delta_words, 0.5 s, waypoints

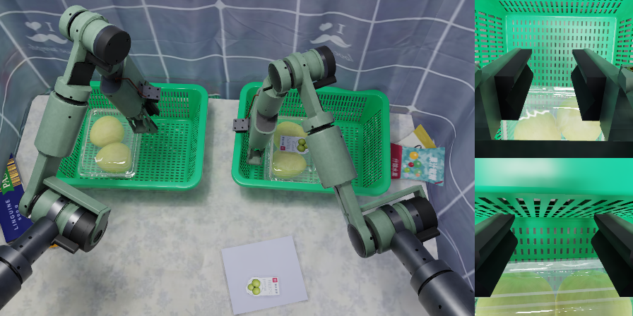R 35 1116 557, -11 99 10, 7 -10 99, 52. L -180 1017 568, 22 98 3, -3 4 -100, 28. Camera 1180, 0 91 42, 100 0 0

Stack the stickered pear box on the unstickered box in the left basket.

R left 22 near 3 tipleft 1 open 1 L right 0 open 2
